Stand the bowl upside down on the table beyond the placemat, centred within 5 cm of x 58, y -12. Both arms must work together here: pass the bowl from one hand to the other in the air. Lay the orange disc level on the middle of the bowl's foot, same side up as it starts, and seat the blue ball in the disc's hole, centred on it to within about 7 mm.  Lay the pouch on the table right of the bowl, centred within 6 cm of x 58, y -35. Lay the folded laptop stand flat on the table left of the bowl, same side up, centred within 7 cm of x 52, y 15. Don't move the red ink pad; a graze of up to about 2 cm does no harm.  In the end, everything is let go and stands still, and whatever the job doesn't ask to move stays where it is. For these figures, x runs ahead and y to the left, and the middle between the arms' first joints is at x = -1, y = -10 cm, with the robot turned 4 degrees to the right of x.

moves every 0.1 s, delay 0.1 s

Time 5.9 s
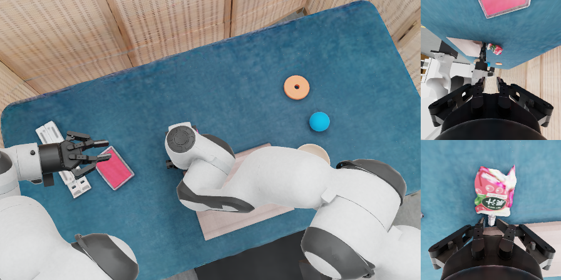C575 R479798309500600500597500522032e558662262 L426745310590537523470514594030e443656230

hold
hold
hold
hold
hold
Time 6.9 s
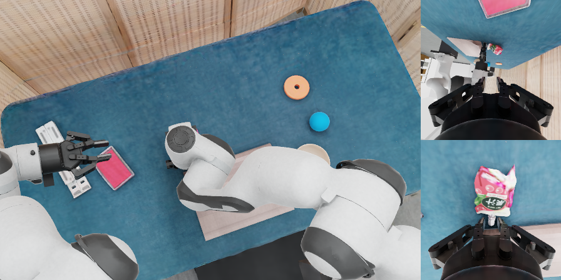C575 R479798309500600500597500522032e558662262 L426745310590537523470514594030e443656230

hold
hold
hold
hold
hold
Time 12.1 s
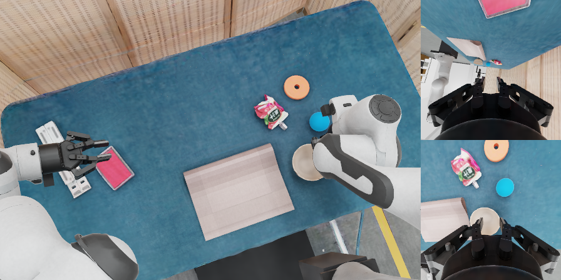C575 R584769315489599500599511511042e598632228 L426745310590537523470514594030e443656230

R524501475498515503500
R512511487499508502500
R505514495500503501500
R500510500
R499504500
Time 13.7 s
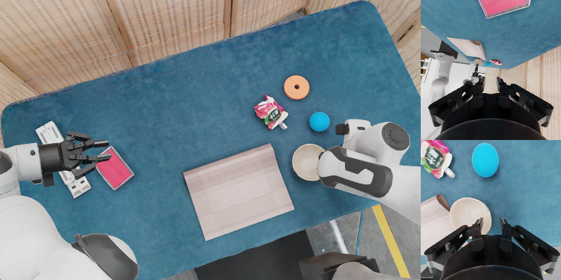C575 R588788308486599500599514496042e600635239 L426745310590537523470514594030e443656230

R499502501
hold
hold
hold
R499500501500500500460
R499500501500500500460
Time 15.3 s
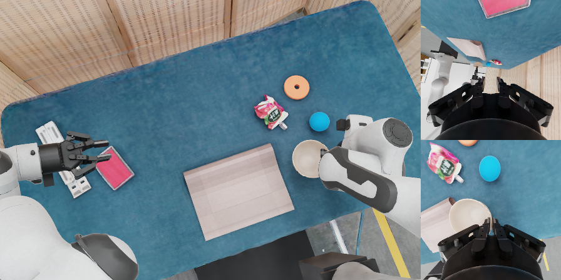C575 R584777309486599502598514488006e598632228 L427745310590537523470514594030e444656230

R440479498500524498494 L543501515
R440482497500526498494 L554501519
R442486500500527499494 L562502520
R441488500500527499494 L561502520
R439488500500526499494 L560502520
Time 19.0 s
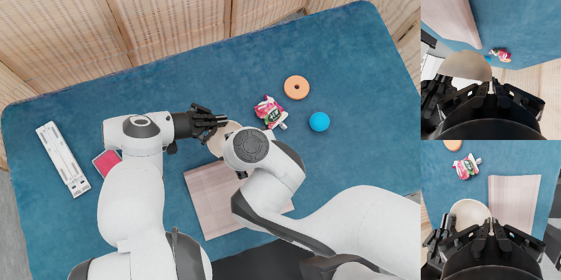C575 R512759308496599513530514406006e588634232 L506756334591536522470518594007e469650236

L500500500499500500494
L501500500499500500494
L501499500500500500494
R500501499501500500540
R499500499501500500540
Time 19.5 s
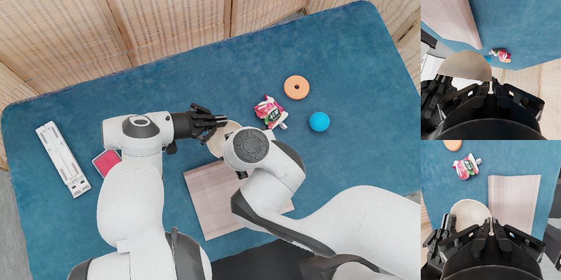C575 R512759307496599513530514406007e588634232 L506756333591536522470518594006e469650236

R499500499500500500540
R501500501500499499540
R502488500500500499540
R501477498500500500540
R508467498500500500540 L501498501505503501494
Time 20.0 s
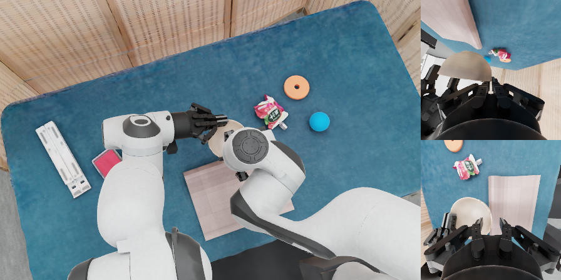C575 R512754307496599514530514406051e588634228 L506756334591536522470518594006e469650236

R514467498500499500534 L502496502510507502494
R534478510499499500525 L504492503516512503494
R548488518499500500516 L505491504522515504494
R554504530498500500507 L506491503525517503494
R549513536 L506491501527518503494
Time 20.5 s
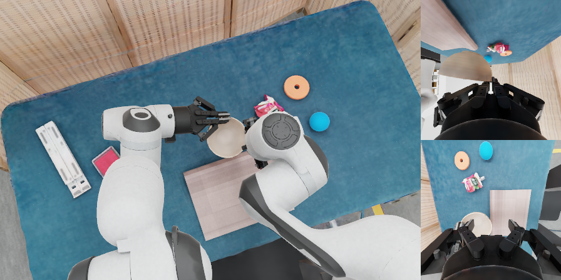C575 R527744313496599513530514406085e589633217 L508752335592536515488489599006e469651237

R539525543498499500500 L505492499527519502494
R534532547498499499500 L504493498527518501494
R528534549497499499500 L504495495528518500494
R529532549497500499500 L502497494528518500494
R530531549 L501498492528518499494
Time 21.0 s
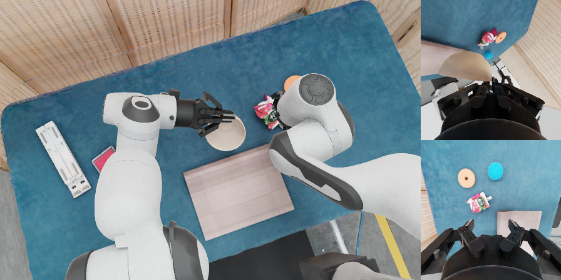C575 R550760337497600508530509405085e595637241 L511748333594534501522436574006e468653239

R529532548498500499500 L500499492528518498494
R528533548497500499500 L498503490528517497494
R530532549496499499500 L497504490528517496494
R530531549497499499500 L496506490528517495494
R529531547497500499500 L494508490528517495494
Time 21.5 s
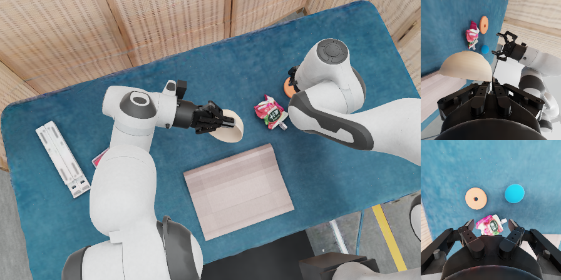C575 R566777362498600503530504405085e602649267 L510748328594531488533408521006e465656242

R524527539 L492512490527517494494
R520523535498499499500 L491513490527517493494
R514515524 L490516492528517492494
R509510517498500499500 L489518493528516491494
R503504507 L489520494527516490494
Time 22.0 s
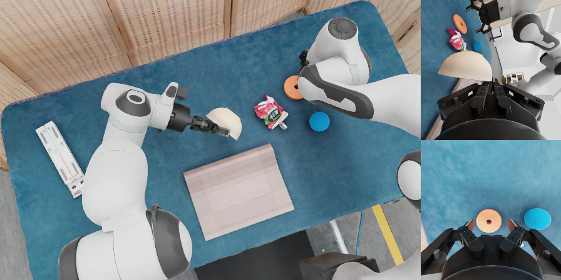C575 R576788377499600501530501405085e606662280 L506755323593528475518409463006e460664246

R500501503 L488522495527516490494
L487526497527516489494
L487527499527516488494
L487531501526515487494
L487534503526515487494
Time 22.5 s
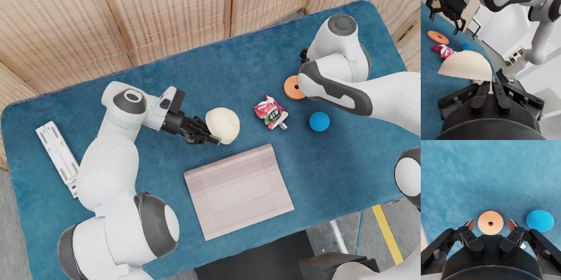C575 R576788378500600500530500405085e606663281 L500768321590524463484440422006e454678253

L489537504522513488494
L491539505518511490494
L495536503510506494494
L497531502504503497494
L499519501
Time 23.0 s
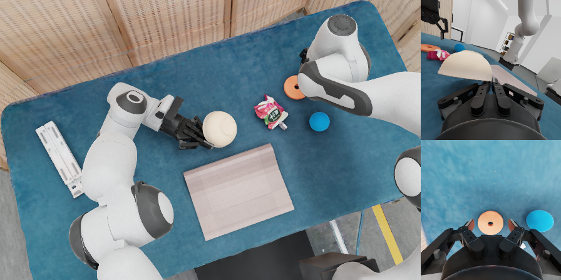C575 R576788378500600500530500405085e606663281 L496787322587522456465466413006e450697259

L499513501
L500505500
L499502500
hold
hold
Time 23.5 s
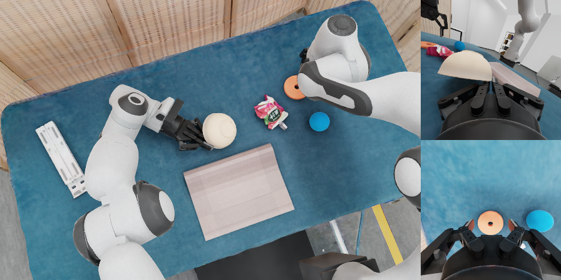C575 R576788378500600500530500405085e606663281 L496790323587522456464467413006e450701260

hold
hold
hold
hold
R501509501 L500501500500500501518
R501519502 L500501500500500500518
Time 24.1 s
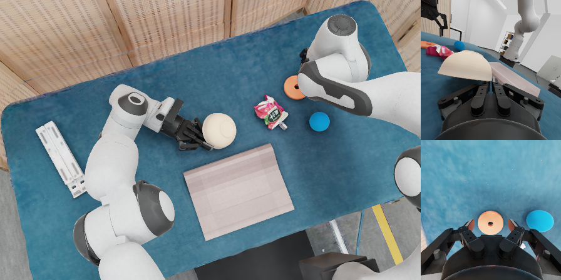C575 R576789378500600500530500405085e606665282 L496790323587522455464467413006e450702260

R500527502 L499505500505501499518
R499527502 L499508502511502496508
R500518502 L494511504514503497500
R500512502 L491511505514503497500
R500505501 L484505508510502500500
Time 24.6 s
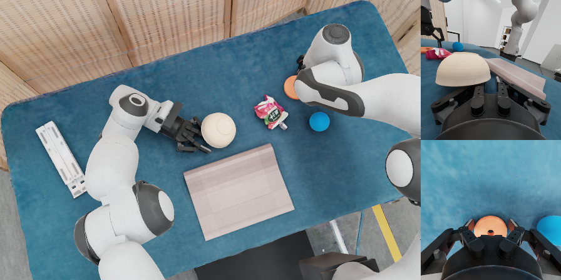C575 R577800379500600499530500405085e605670286 L494795324586527456459485410024e450703260

L479500511506501503500
L476498513505501505500
L477498512504501504500
L473496507506502505500
L467494503508502507500
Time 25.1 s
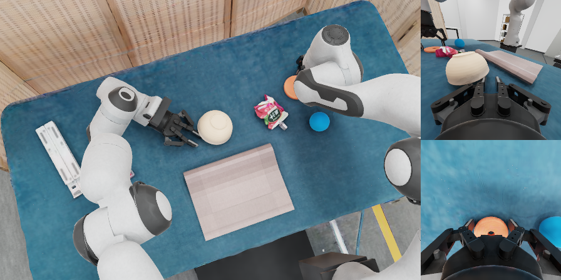C575 R576801379500600500530500405085e605671286 L484795329583536458458490410024e448704259

L453484497512503510500
L444479493515504512500
L439478490516506513500
L440480490516506513500
L442482490516507514500
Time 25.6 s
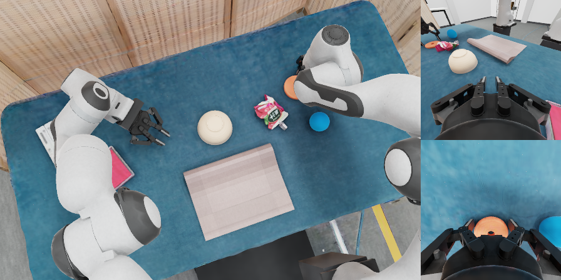C575 R576801379500600500530500405085e605671286 L456787328570561464452503413024e445687253

L441482490516507514500
L441480490514507514500
L442481491514508514500
L451485492512507512500
L460487493509506511500
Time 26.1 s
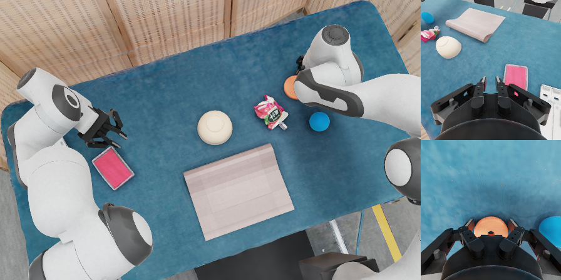C575 R576801379500600500530500405085e605671286 L425777324547585476438512422024e444670244

L472491494506504507500
L480494497504503505500
L492497498502502502500
L497499499
L502499499
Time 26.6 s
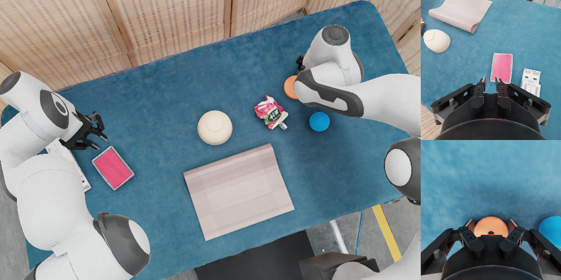C575 R576801379500600500530500405085e605671286 L413774322537591481432512428024e444665240

hold
L500498499
hold
hold
hold
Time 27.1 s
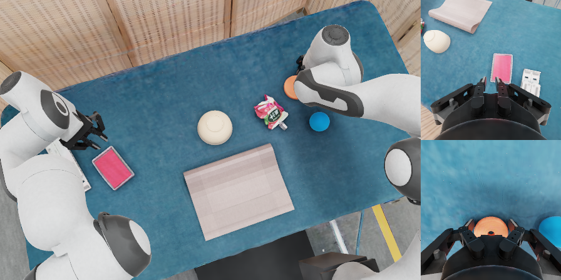C575 R576801379500600500530500405085e605670286 L413773322537591481432512428024e445664239

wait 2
R500500500500500500473 L490497499502501502540
R500500500500500500473 L480494498504503505540
R500499500500500500476 L463488495507505510540
R500500500500500500482 L454484493509507512540
R500489500500500500482 L447483492509509514540
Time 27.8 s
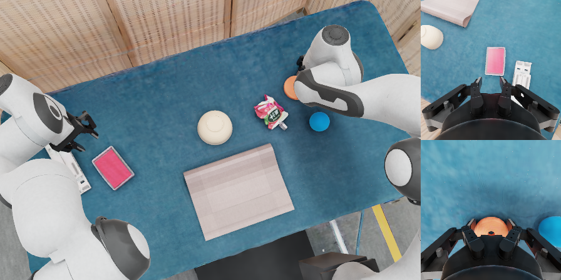C575 R576800378500600500530500405076e605669285 L400769321524596488426510434055e445661236

R499478500500500500482 L447484491509509514530
R489463494 L455487494507507513521
R479456487 L464489495506506511512
R463461478 L475493497503505507500
R455468474 L483495498502503505500
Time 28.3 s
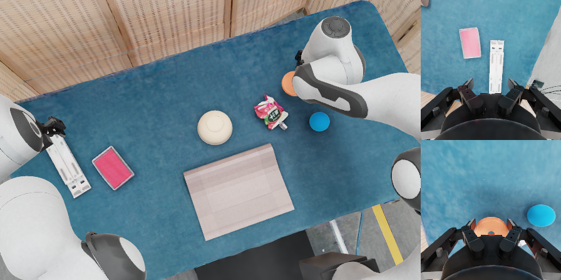C575 R570785376500600500530500405076e603662280 L378762318504600498417502444085e445656231

R448480471 L492499499501502502500
R447484471 L497499501
R448487471
R447488471
R447489471
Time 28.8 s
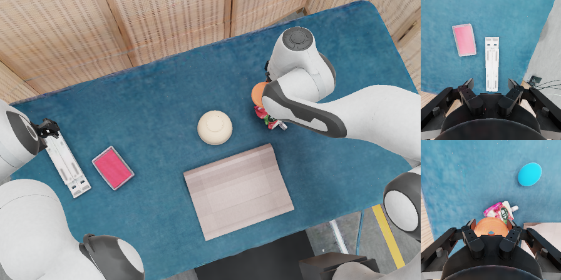C575 R540775360500600500531500405076e593653271 L375761318501600500416501446085e444656230

R446490471
R447493471
R448495472
R457502477
R465507483
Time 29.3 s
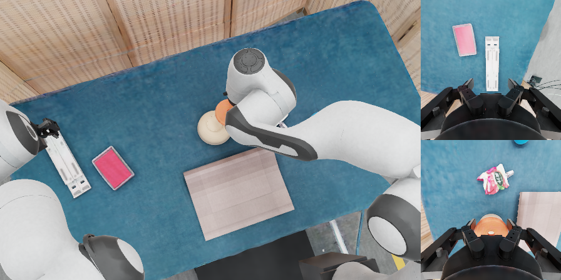C575 R512772344500600500530500405076e584652268 L375761318501600500416501446085e444656230

R481514492
R491515498
R499508502
R500502502
R498498501
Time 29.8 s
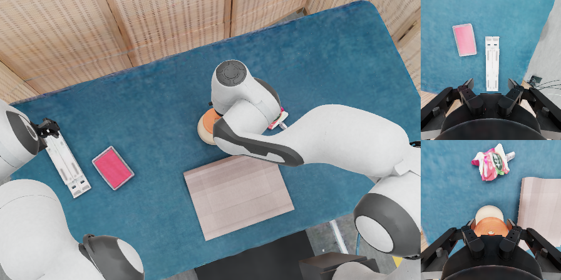C575 R507777342500600500530500405076e580655269 L375761318501600500416501446085e444656230

hold
hold
hold
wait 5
R498508501
R497516503
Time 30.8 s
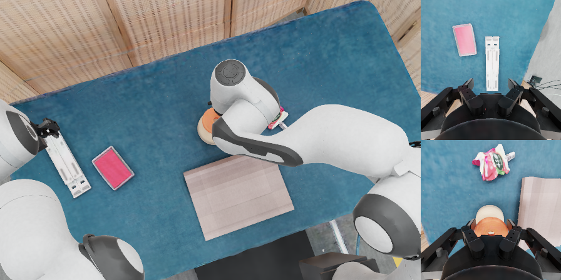C575 R507777342500600500530500405076e580655269 L375761318501600500416501446085e444656230

R496522504
R498520504
R499513502
R499508501
R499504501
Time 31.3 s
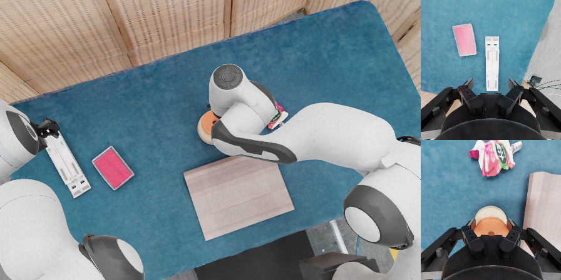C575 R506785343500600499530499405076e578659273 L375761318501600500416501446085e444656230

R500502501
hold
hold
hold
R500501500501500500514 L501511499
R500501500501500500509 L501522498
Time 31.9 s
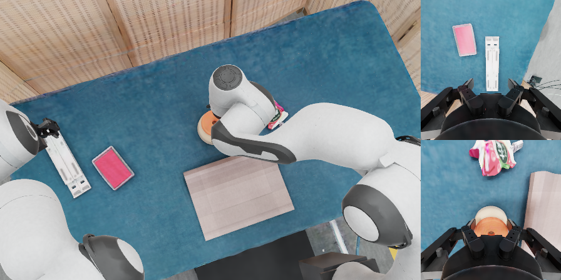C575 R506786343500600500530500405076e577660273 L375761318501600500416501446085e444656231

R500500500500500500509 L500542496
L499553495
R500487501 L500556494
R501477500 L500553496
R511469499 L500541498
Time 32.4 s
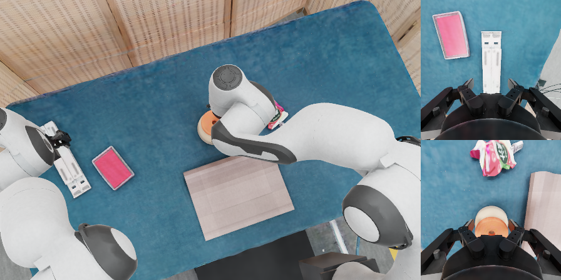C575 R506784344500600500530500405085e578659272 L376785315501600500416501446085e440663235

R521471498 L499532500
R535487498 L499520501
R540497499 L499514501
R532503498 L499506500
R522502499
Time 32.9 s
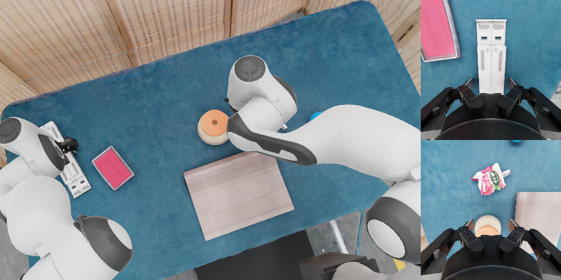C575 R520775344500600500530500405085e584651266 L376799315501600500416501446085e437670238

R507499498
R502499499
hold
hold
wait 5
R512501500 L500500500500500501460
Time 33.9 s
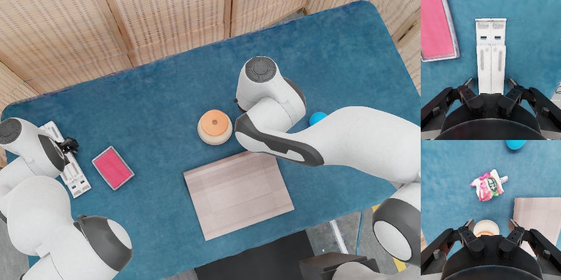C575 R524775344500600500530500405085e587649265 L376799315501600500416501446085e436670238

R525501500 L500500500500500501460
R548502501 L500500500500500500460
R559503501 L500500500499500500460
R567504500 L500500500499500500460
R567503500 L500500501500500500460
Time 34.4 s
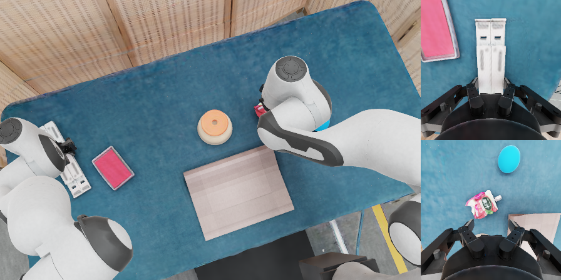C575 R549777344500600500530500405085e594645261 L376799315500600500416500446059e437669238

R565503500 L501491501500500500460
R565503500 L501482500500500500460
R556503500 L516474499
R549502500 L531475498
R531501501 L552484498
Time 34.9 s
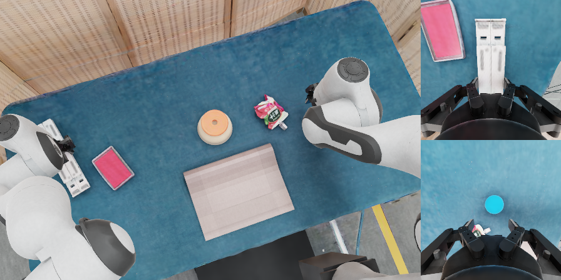C575 R581778344500600500530500405085e602642256 L381790315501600499416500446059e441664236

R522501500 L560490498
R508501500 L564495496
L563496496
L562499496
L562500497
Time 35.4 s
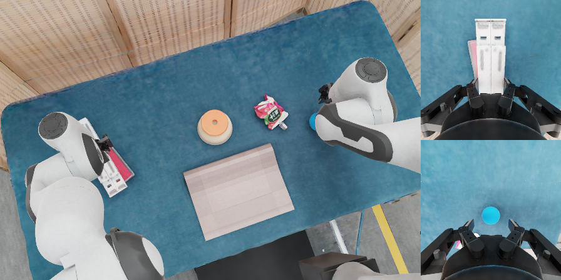C575 R586778344500600500530500405085e603641256 L414788314501600499416500446059e454653233

L562502497
L562503497
L555507497
L548510498
L529515499
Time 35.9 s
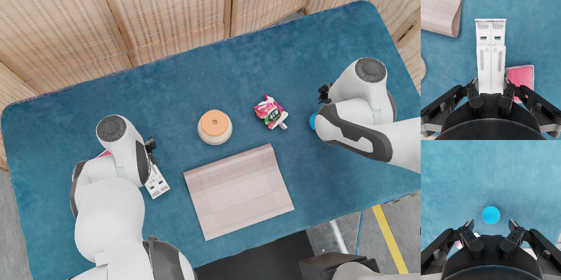C575 R586778344500600500530500405085e603641255 L444791313501600499416500446059e463649232

L517519499
L504518500
L500514501
L499505502
hold
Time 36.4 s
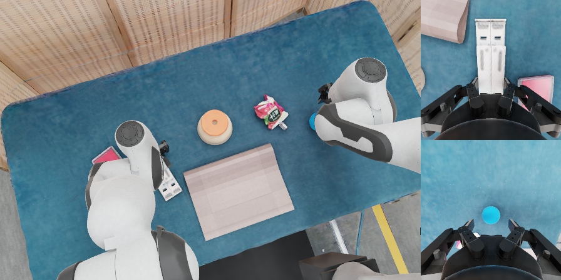C575 R586778344500600500530500405085e603641256 L449799312501600499416500446059e464651236

hold
hold
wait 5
R499511500 L500499500500500500521
R498523500 L500499500500500500521
R498534501 L500499499500500500521
